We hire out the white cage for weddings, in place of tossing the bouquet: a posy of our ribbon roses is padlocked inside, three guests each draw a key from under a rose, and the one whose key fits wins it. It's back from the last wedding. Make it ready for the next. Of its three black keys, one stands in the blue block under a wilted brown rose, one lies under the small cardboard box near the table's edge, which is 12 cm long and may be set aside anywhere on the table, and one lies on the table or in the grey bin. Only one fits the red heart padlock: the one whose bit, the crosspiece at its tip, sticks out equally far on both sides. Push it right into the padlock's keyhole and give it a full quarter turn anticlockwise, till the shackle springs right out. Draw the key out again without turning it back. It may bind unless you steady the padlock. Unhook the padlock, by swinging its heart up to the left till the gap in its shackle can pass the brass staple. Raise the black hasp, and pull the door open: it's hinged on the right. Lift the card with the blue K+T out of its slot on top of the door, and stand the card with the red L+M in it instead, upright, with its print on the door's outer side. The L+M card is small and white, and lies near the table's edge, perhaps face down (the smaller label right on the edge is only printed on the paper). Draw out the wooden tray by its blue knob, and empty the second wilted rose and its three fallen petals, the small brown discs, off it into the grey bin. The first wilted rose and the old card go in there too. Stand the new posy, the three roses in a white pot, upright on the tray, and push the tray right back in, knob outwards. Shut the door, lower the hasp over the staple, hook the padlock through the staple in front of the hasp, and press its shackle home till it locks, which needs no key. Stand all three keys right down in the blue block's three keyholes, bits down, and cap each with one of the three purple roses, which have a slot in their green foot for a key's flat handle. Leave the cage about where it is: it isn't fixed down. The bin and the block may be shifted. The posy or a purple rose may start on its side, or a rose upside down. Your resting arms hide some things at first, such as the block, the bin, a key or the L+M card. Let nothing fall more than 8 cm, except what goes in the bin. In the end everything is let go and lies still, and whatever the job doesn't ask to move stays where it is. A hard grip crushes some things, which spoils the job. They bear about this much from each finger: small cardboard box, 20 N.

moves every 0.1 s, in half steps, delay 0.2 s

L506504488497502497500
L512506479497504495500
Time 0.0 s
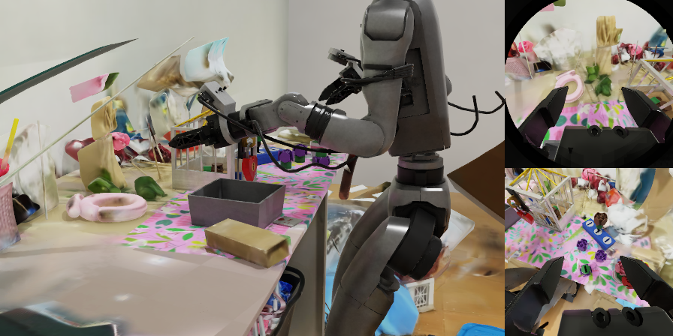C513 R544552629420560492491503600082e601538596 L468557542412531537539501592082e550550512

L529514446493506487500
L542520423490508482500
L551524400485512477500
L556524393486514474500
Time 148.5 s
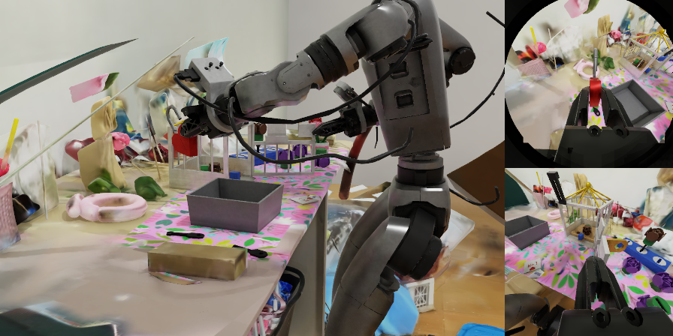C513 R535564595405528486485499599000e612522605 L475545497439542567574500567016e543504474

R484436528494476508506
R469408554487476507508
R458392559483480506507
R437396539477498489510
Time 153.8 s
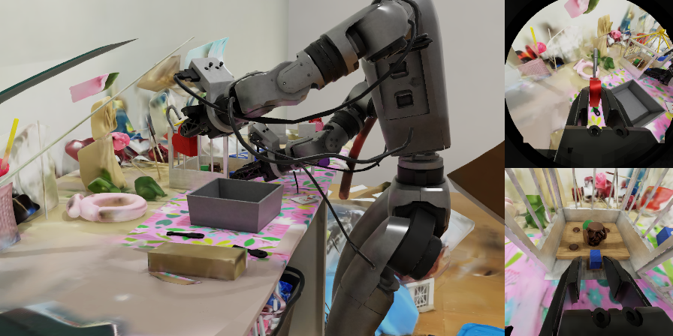C513 R491585581413537533535499594031e562544587 L475545497439542567574500567016e543504474

R501504506498504498483
R501504506500502498487
R501504504500502498487
R501504504500502498487
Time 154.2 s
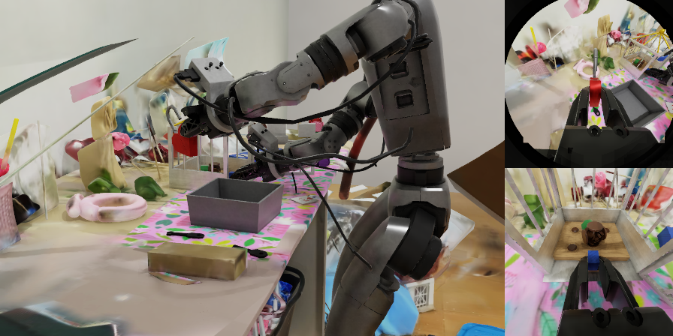C513 R490586581413537534536499593014e561544587 L475545497439542567574500567016e543504474

R501504504
R501504506
R501504506
R501504504
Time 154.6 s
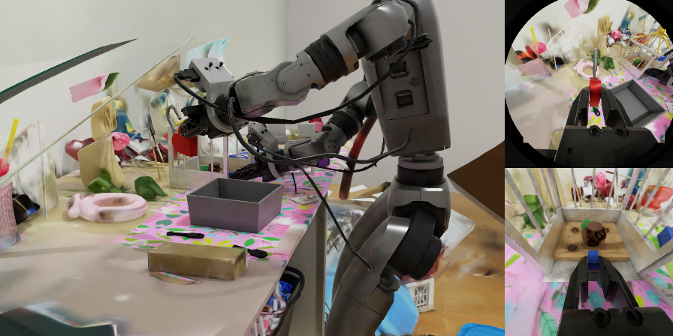C513 R490586581413537534536499593014e561544587 L475545497439542567574500567016e543504474

R501502504
R501502504
R501502504
R501504504
R501504506
R501504504
R501502504
R501502504
R501502504
R510504500
R520502496
R535502490
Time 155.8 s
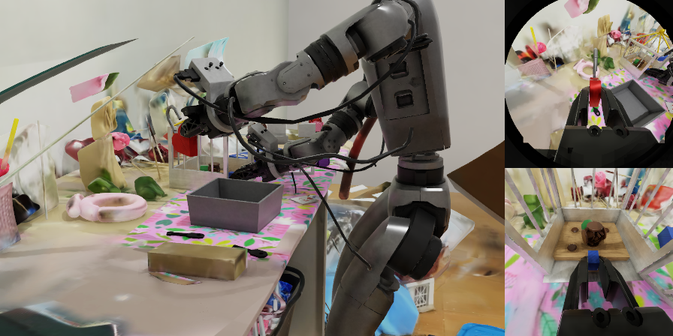C513 R490586581413537534536499593014e561544587 L475545497439542567574500567016e543504474

R544502484
R547502481
R547502479
R537502483
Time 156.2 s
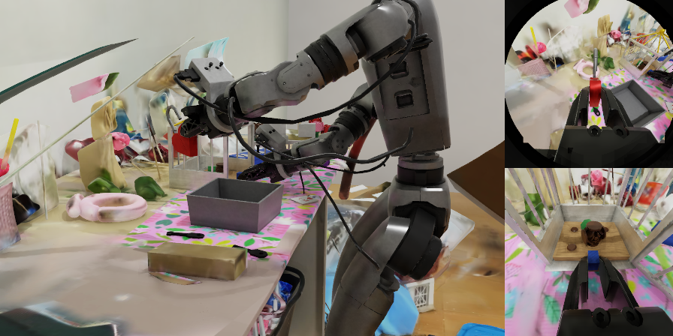C513 R496586580414537535538500593014e565545588 L475545497439542567574500567016e543504474

R522502489e513502503 Le500500500
R517502492
R513502495500498500514
R509502496500500500507
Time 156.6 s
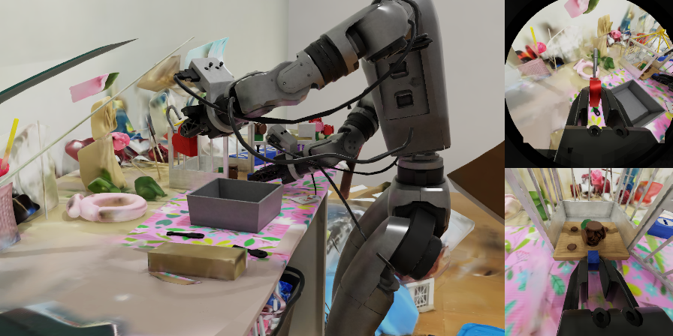C513 R501586578414537535537500593014e568546588 L475545497439542567574500567016e543504474

R506502499
hold
hold
hold
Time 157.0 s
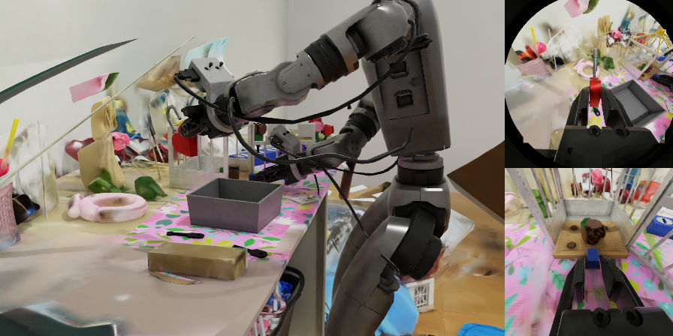C513 R502586578414538534537499593021e569546588 L475545497439542567574500567016e543504474

hold
R502500498498498492500
R502500498495498485500
R502502498487500468500
R502506502482502457500
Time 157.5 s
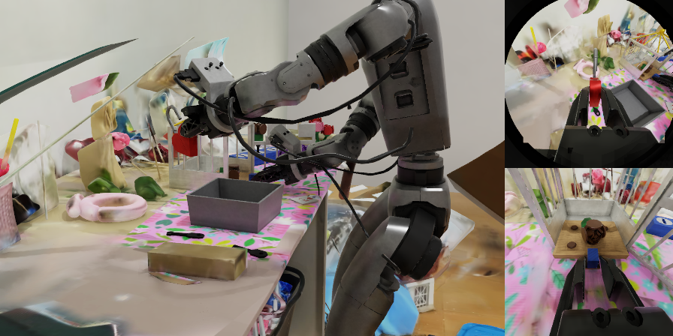C513 R502586577414539534536499593021e569545589 L475545497439542567574500567016e543504474

R502504500482502455500
R503504497483500459500
R504504499487500468500
R504504501489500478500
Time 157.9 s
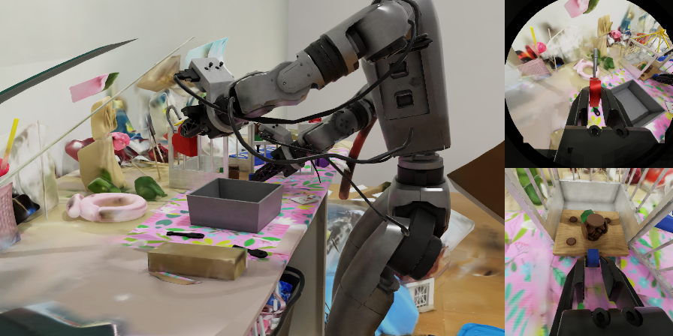C513 R502586577425559530536498593021e567545593 L475545497439542567574500567016e543504474

R502502502493502489479
R498500502497502495479
R497498503498502498487
R498498502498502498487
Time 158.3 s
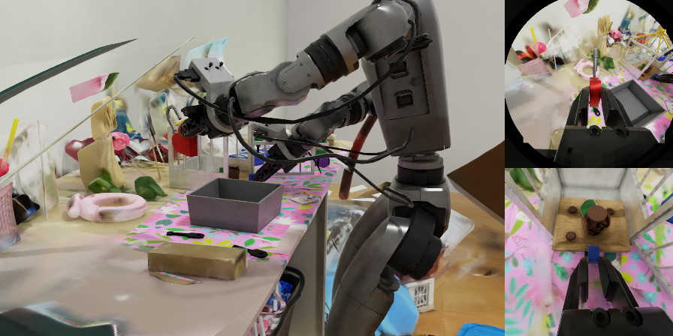C513 R503587577433569527536499593014e566544595 L475545497439542567574500567016e543504474

R498498502498502500487
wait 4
R498498502498500498514
R498498500498500498506
hold
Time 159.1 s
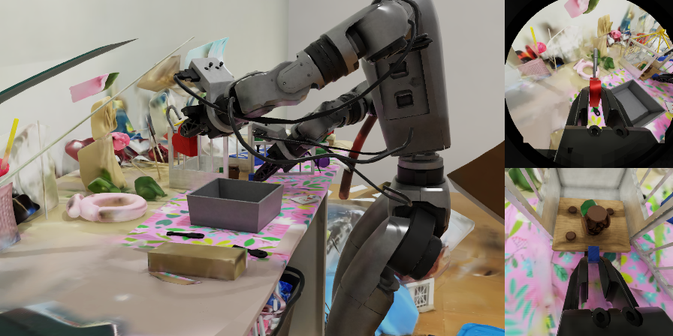C513 R503587577433569527536499593014e565544595 L475545497439542567574500567016e543504474

hold
hold
hold
hold
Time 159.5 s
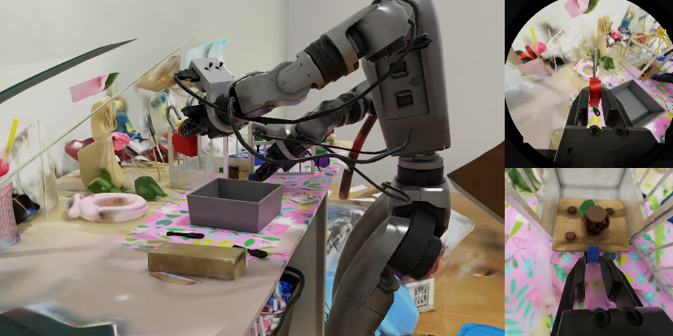C513 R503587577433570526536500593020e565544595 L475545497439542567574500567016e543504474

R496500501
R494500501
R493500504
R495502503
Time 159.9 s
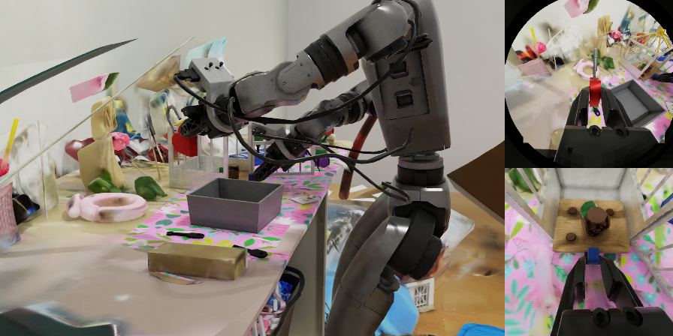C513 R502586577433570526536500593020e565544595 L475545497439542567574500567016e543504474

R496502501500500500480
R498502500500500500480
R500502500500500500487
R500502500500500500487
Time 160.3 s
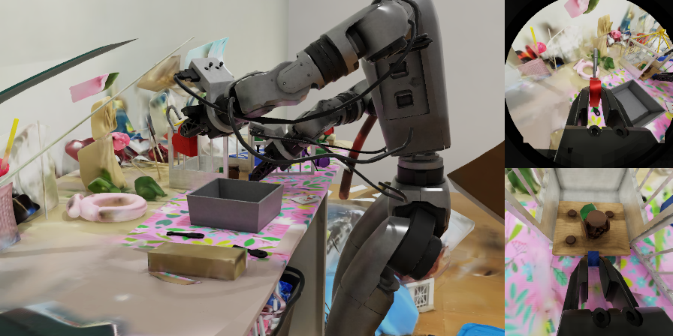C513 R501586578433570527536499593014e564544595 L475545497439542567574500567016e543504474

R500502500500500500487
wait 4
R510496498499498494490
R520490496497498488490
R533480491494496481490
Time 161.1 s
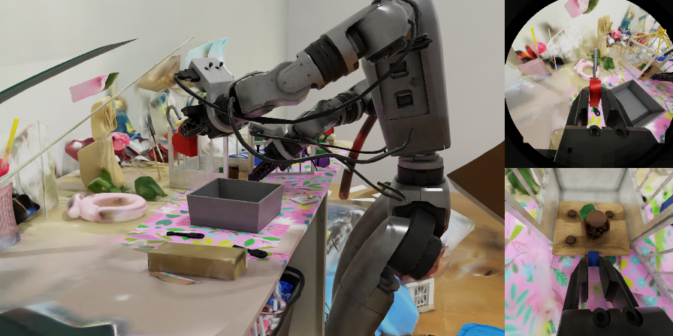C513 R501586578433570526537500593014e564544595 L475545497439542567574500567016e543504474

R542476488491496477490
R546474487491494477490
R548476487491492479490
R549480489494490483490
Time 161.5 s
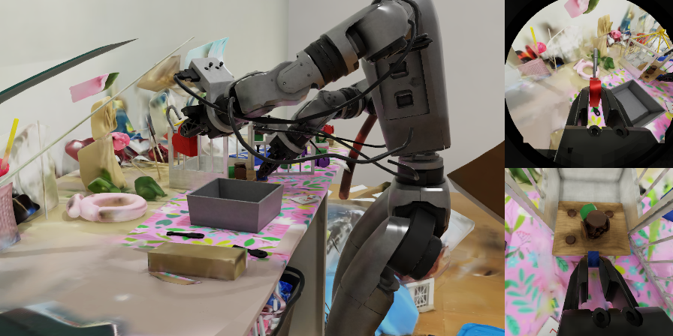C513 R507583576441577523534499594014e565543597 L475545497439542567574500567016e543504474

R551484491495488489490
R551488497498480492490
R550490503499474496490
R543490501500466498490e537490535
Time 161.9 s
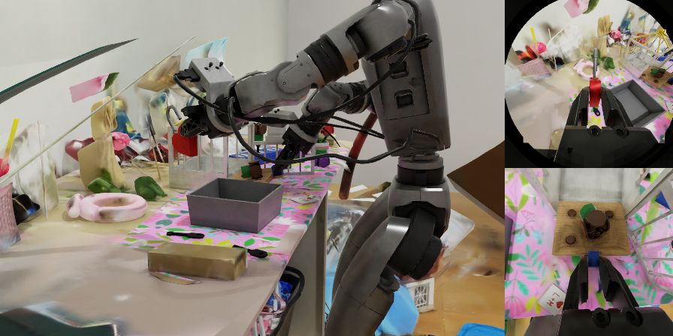C513 R515581575447583517529499596014e569543600 L475545497439542567574500567016e543504474

R536488496498462500490e530486534
R521482491498462500490
R508480492500466500490
R505484487498474498490
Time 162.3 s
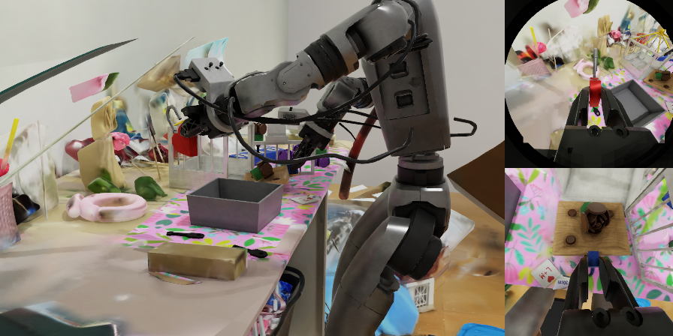C513 R522579575447584506509499600014e574541606 L475545497439542567574500567016e543504474

R504490491498482498490
R503494497498492500490
R502496500
hold
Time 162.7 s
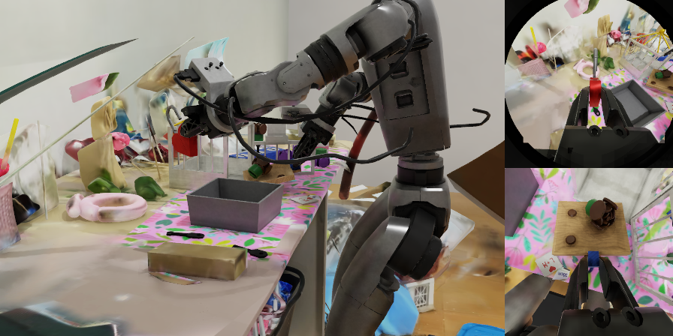C513 R523577574447585498494499600014e573539609 L475545497439542567574500567016e543504474

hold
hold
R501498504
hold
hold
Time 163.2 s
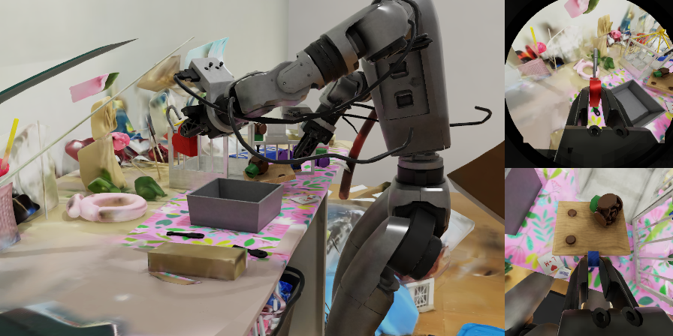C513 R523577573447584496493500600014e573539609 L475545497439542567574500567016e543504474

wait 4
R502492491500492500490
R502482481500484500490
R505464460500466502490
R512450442498452500490
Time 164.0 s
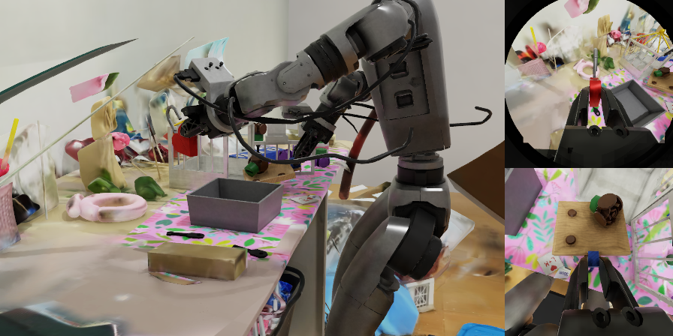C513 R523576573446584496492500600014e572539610 L475545497439542567574500567016e543504474

R504442425497442503490
R496442417495440505490
R475452417494446510490
R460460421494454512490
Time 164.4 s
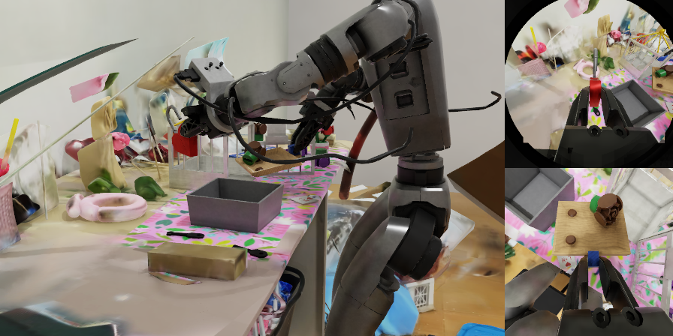C513 R521567564445581481466499594014e563537609 L475545497439542567574500567016e543504474

R437486447501476514490
R421506469508494517490
R405520489513508522490
R400518492514512524490
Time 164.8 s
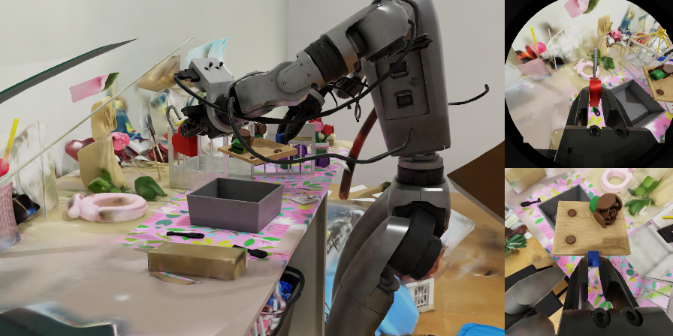C513 R513560552445576466445497583014e551534605 L475545497439542567574500567016e543504474

R423508493522502526490
R445500492532490526490
R465492491539480526490
R476490493542476523490
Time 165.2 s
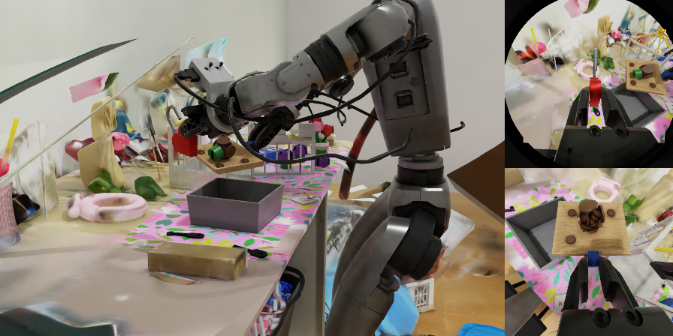C513 R499563550434571475448481583014e545532599 L475545497439542567574500567016e543504474

R480490494542476523490
R480488492540476524490
R482488492539478526490
R484486491539476528490
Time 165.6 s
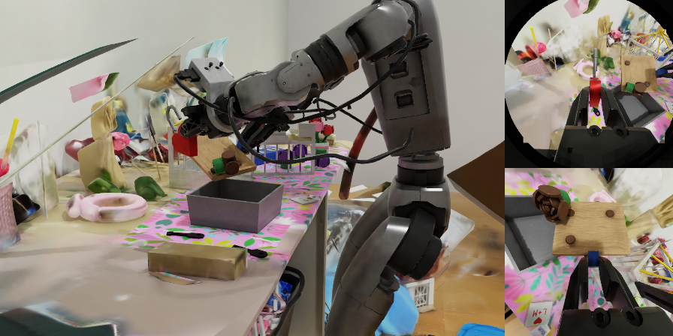C513 R496562548428567481441456568014e539528596 L475545497439542567574500567016e543504474

R487486489536476531490
R487484489534476533490
R491484486532476534490
R490480484532476534490
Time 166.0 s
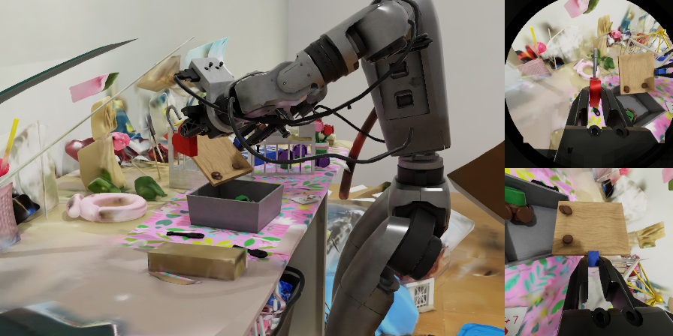C513 R494560546421559483441434547014e536525592 L475545497439542567574500567016e543504474

R490480484532476534490
R490480484532476534490
R491480486531474536490
R491480486531474538490
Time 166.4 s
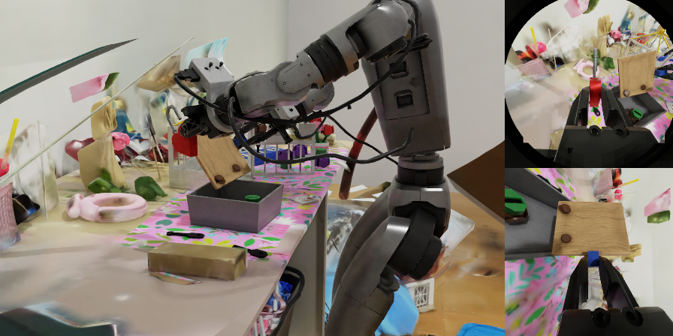C513 R494558543415548480448418524014e534523590 L475545497439542567574500567016e543504474

R495482485528474541490
R498482484526472541490
R499484488524472544490
R501484487523470546490
